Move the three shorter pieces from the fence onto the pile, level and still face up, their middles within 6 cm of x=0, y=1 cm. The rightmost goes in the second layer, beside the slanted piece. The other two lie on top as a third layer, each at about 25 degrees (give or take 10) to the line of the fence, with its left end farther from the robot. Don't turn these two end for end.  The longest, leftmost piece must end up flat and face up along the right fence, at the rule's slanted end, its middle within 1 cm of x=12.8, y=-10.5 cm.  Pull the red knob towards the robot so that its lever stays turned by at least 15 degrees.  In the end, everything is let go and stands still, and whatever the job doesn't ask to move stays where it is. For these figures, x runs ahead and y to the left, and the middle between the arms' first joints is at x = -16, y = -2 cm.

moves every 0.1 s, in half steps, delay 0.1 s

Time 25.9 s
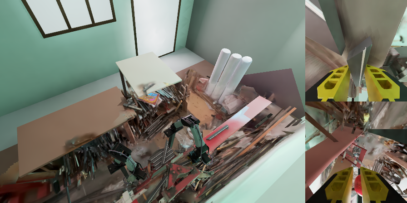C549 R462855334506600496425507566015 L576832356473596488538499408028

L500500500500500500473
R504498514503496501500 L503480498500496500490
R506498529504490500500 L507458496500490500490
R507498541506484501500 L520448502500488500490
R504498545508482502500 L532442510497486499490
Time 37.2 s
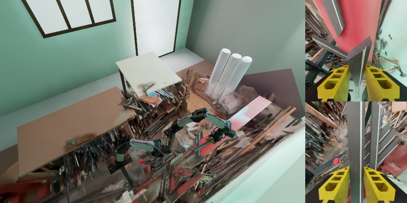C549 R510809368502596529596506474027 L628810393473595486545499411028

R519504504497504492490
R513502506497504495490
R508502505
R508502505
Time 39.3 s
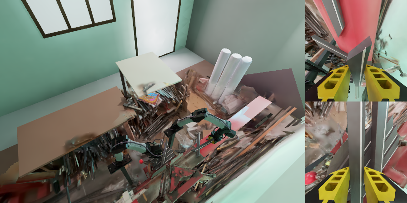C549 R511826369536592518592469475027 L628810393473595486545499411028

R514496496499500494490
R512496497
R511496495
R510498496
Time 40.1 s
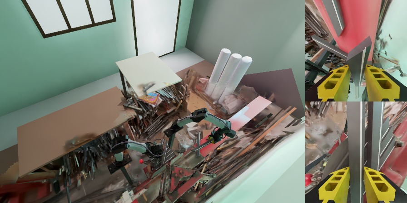C549 R513826369539591517591466475027 L628810393473595486545499411028

hold
hold
R500498500502500499514
R500498500502500499512
R500498500502500499510
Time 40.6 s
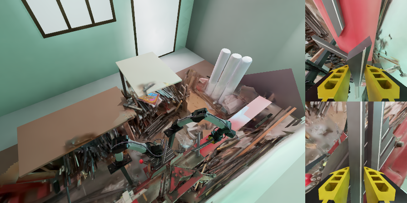C549 R513826369539590517591466476033 L628810393473595486545499411028

hold
hold
hold
R497482502 L472496520
R497464502 L443490538
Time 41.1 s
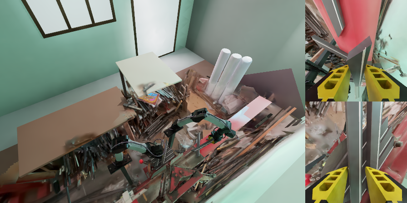C549 R514826369539590517590465475038 L628810393473595486545499411028

R494446501502502503500 L402482566500504500490
R498430501503502505500 L381476582
R484418493511512521500 L369480573499508498490
R460420485519520542500 L366486558500512500490
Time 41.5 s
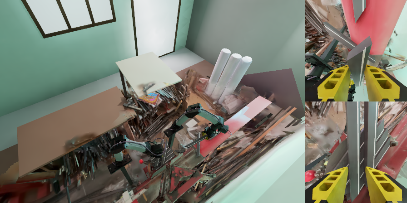C549 R513820369537591517591467475038 L612806403473595485545498411028

R431428473524530553532 L364498520503516501490
R410440469527534558532 L360506491504520502490
R384454447529544546517 L353510458505522504490
R373454429528554530500 L351512440505518504490
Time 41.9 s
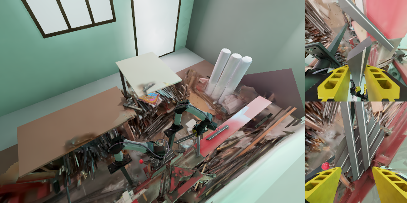C549 R510810362524594522590486459069 L589803406474596486536496407028

R367446409525566510500 L350512431503512505490
R368446403522570498500 L349512429504508507490
R373452403524570492500 L351512428504504507490
R380458403524568492500 L352512425506500506490
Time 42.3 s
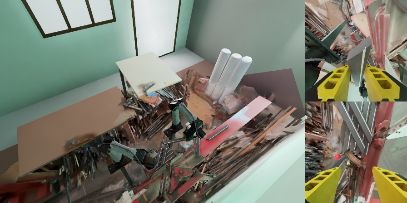C549 R491801343532592522569493428070 L564803396473596491518495402028

R387464410524562490500 L361516429506496506490
R393466421524556490500 L368520429506492506490
R415472447521540489500 L406538444508488505490
R439474470520526490500 L436554451507484503490
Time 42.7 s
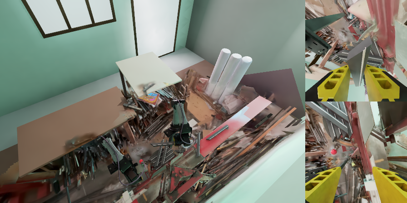C549 R472795321546588511531496405070 L540804387471596495507496400028

R473476498514506491500 L466566460503484501490
R495478510507498493500 L473578472503488501490
R503484517507494496500 L483562485504492500490
R505486516505494497500 L490540488503494501490
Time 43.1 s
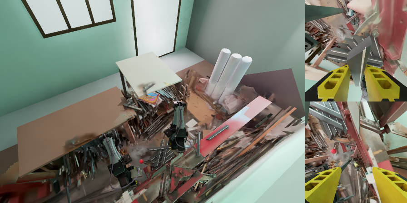C549 R465794317549586511522499403070 L534811382471595494512498401028

R504486514505496497500 L496522490
R503486512505496497500 L496520498
R504490510 L497520502506498499490
R503494508 L497520507507498500490
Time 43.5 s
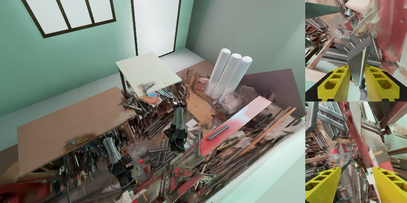C549 R466793318550586513524500403070 L533813380471595492514496401028

R500498504 L497518507507498500490
L499514506
L499506503
hold
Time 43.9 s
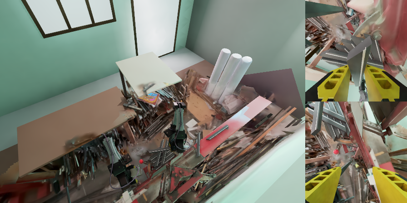C549 R466792319550585514524502403070 L533815380471595494515498401028

hold
hold
L498510501
L498522501
L500530500
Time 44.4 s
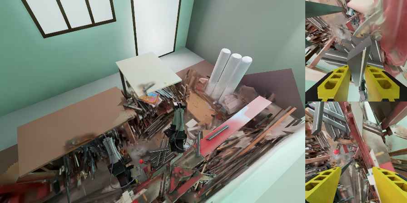C549 R466792319550585514524502403070 L533816381471596494515499401028

L501532497
L500530493
L500530493
L499520491
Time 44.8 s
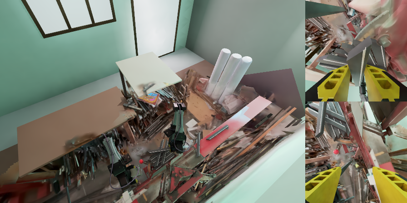C549 R466792319550585514524502403070 L533821382471596496515500401028

L499508491
L501500490
L500498493
L500498496
